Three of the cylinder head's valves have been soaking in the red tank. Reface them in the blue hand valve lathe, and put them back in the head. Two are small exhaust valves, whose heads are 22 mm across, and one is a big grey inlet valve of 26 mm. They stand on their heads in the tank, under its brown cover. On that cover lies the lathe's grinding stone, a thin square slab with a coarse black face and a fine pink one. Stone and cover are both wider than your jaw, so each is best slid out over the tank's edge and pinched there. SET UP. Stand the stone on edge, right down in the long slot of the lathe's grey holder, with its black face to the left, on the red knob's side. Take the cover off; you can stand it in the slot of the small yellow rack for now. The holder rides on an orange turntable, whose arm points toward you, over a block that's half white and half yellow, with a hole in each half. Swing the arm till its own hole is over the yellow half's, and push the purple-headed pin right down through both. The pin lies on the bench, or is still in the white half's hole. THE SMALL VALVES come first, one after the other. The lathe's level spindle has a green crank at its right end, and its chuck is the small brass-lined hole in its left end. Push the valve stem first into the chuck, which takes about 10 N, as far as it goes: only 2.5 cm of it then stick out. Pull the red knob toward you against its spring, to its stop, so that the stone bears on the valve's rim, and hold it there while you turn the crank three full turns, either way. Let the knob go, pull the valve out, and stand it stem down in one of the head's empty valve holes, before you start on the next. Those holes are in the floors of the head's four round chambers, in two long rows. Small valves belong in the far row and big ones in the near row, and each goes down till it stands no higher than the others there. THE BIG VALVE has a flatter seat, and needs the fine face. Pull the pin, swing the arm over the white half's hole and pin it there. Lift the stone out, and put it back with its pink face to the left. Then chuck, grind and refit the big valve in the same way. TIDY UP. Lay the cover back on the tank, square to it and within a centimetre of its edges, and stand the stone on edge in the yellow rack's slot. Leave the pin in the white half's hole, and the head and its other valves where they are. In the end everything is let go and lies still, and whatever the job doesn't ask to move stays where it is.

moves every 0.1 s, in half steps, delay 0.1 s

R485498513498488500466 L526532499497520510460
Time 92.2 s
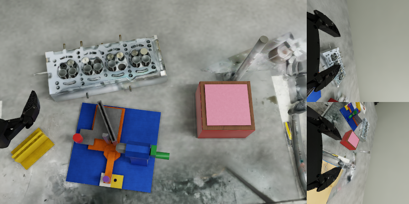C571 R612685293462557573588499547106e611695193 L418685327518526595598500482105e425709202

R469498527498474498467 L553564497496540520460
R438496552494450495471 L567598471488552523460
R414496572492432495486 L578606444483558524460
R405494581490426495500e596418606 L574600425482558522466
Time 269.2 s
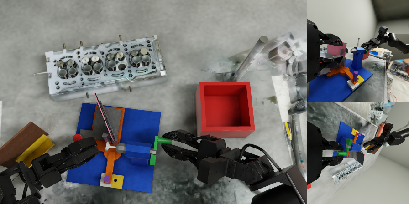C571 R510716297421548537511452587019e611700205 L465717295584516552496597477039e379649211

L543500490498498500500
L543500490
L527500493
L511500495
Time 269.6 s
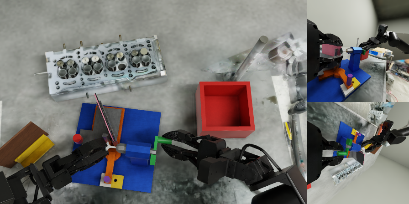C571 R510716297421548537511452587019e611700205 L472717293583516553496597476039e379649211

L502500500500500500461
L502500500500500500461
L502500500500500500472
L500500500500500500475
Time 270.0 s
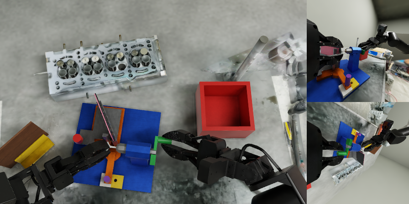C571 R510716297421548537511452587019e611700205 L472717293583516553496597476026e379649212

L500500500500500500475
L502500500500500500475
L494500503
L485500507
L477500506
L471500507
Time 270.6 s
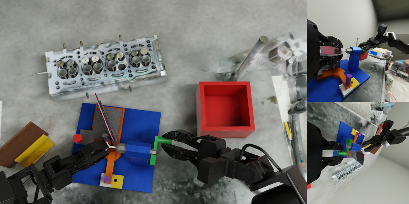C571 R510716297421548537511452587019e611700205 L471717293584516552497597476026e379649211

L469500507
L469502509
L469500507
L469500507
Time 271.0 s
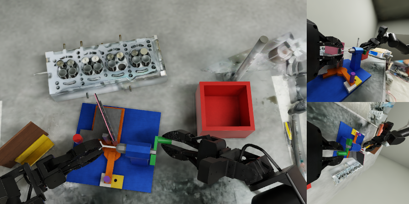C571 R510716297421548537511452587019e611700205 L466717294584516552497597476026e379649210

L461500508
L453500507
L443500508
L439500508
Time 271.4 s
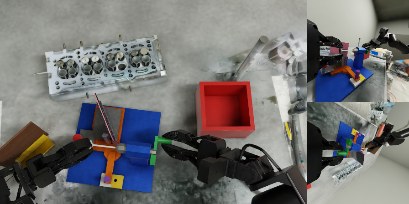C571 R510716297421548537511452587019e611700205 L458717294584516552497597476026e379648209

L461500508
L485498507
L498494502
L498496502
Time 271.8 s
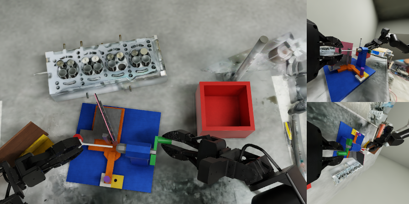C571 R510716297421548537511452587019e611700205 L453717295583517553496597476026e379648208

L498496502
L498496502
L498496502
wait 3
R498500500500500502516 L497484494
R498500500500500502516 L493466487
R515492493500500500514 L504432498503498506490
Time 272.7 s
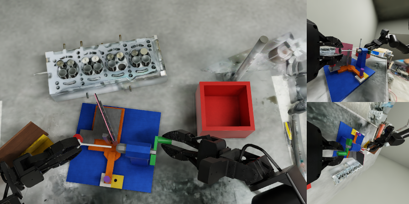C571 R510716297420548536512453587028e611699204 L452714293583517553496597476026e379647204

R529482489502500500506 L515402514507496515490
R535476488 L532382541513492527490
R538478486 L546382565518490540490
R523486492 L553402590517492554490
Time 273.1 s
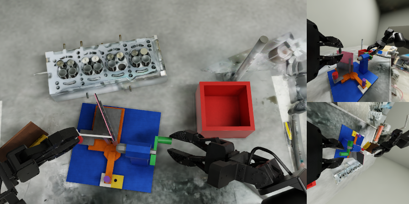C571 R516713294420548536511453587033e613697201 L457695302575531559477595480026e380645197

R508496499 L551428608513492568490
L551460616508496575490
R500496502 L548486617502498579490
R500496502 L548508623498494580490
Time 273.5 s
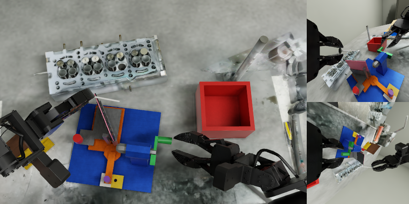C571 R517712293420548537512453587033e614695199 L464689325544563564430569480026e383641220

L548516625498492580490e586486724
L554532622494490578490e625496712
Re490506497 L560544621491488571490
Re490508497 L547544595490490557490
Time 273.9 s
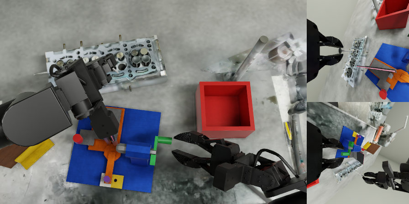C571 R517712293420548536511452587033e614695199 L473695351496578562406518471026e401637259

L529536573494490542490
L510522539498494522490
L503508512499498508490
L494502501
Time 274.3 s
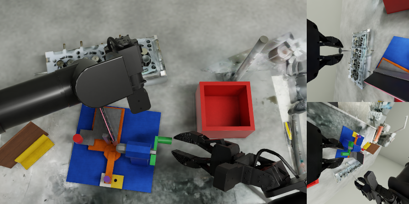C571 R517712293420548537512452587033e613696198 L477699360479578559406500467026e420635275

hold
hold
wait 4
L502512500
L504524502502500500490
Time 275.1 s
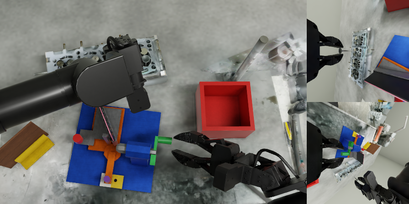C571 R517712293420548537512452587033e613696198 L477700360478578559406499467026e420635275

L504536502
L502542498
L500544498
L500546500
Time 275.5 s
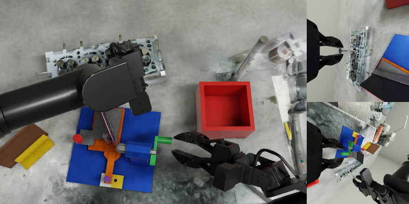C571 R517712293420548537512452587033e613696198 L477707360478577560406499467026e421638276

L500542500
L500536500
L500534500
L500534500
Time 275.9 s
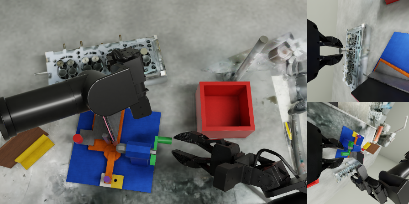C571 R517712293420548537512452587033e613696198 L478714360478577560406499467026e422642276

L498534500
L498532500
L500530500
L502526500
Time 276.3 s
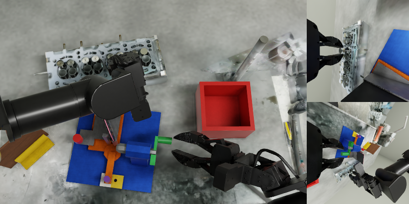C571 R517712293420548537512452587033e613696198 L477720360478577560406499467026e423645276

L502516500
L502506500e496512498
Le496510498
hold
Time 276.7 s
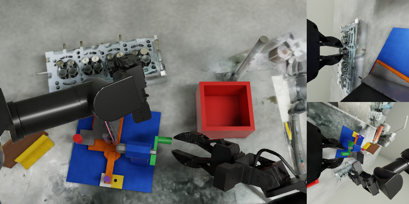C571 R517712293420548537512452587033e613696198 L477722360478577560406499467026e423647276

hold
hold
L500500500502500498514
L500500500502500498512
L500500500500500500510
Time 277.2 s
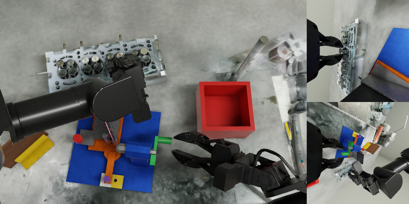C571 R517712293420548537512452587033e613696198 L478722360479577560406500467033e423647276

hold
hold
hold
hold
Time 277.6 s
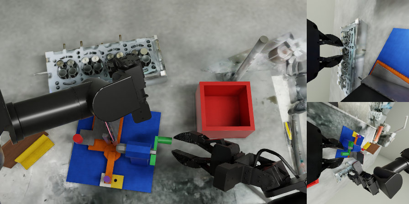C571 R517712293420548537512452587033e613696198 L477722360479577560406500467036e421647275

L506482484
L511462469
L480448458498488480496
L443444452494474459500
L404450452492458445500
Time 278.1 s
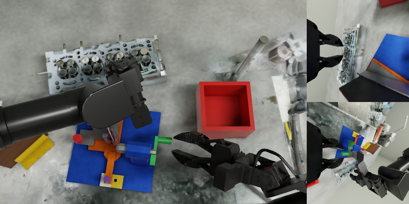C571 R517712293420548537512452587033e613696198 L472714352483581556410511458034e412646269

L394456451488452436500
L381462448488446438500
L381460448488442440500
L386468436487438446500e433510387
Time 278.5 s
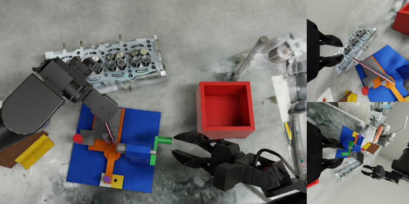C571 R517712293420548537512452587033e613696198 L449706341504589545446539426033e391646248

L382468432485432454500e447504392
L392480417482432458500
L392482413484430464500
L401492402482430464500
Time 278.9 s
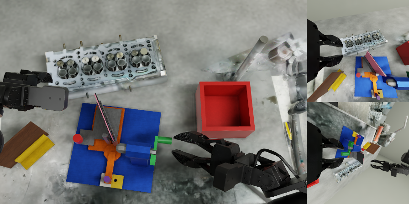C571 R517712293420548537512452587033e613696198 L426702324512592537503537407033e381644225

L408496398482430462500
L415506391480430462500
L423512386478432460500
L441514406481446466500
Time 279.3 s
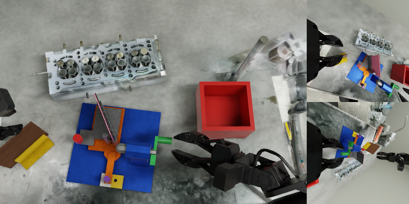C571 R517712293420548537512452587033e613696198 L410703300523592530557512419033e379638205

L453514429487458475500
L480510462491480487500
L489504489498494498500e503488490
Le500490498
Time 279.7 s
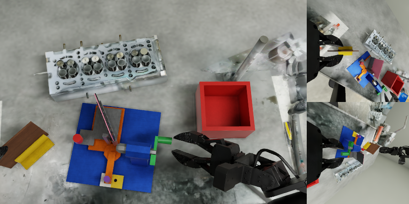C571 R517712293420548537512452587033e613696198 L405705292528591529571500430033e380635194

L496500498
hold
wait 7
L507524509
L515546516
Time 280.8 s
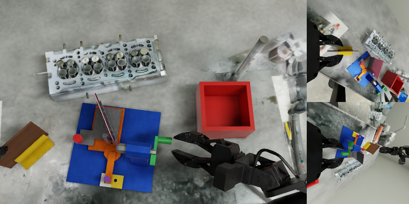C571 R517712293420548537512452587033e613696198 L404706292527591531572502431033e380635195

L521554512
L517548510496500498500
L514534505
L510522503
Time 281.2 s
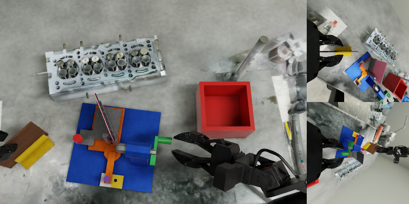C571 R517712293420548537512452587033e613696198 L407715295528591529572500431033e379636198

L506510503
L504504500
L504502500500502500467
L504502500500502500467
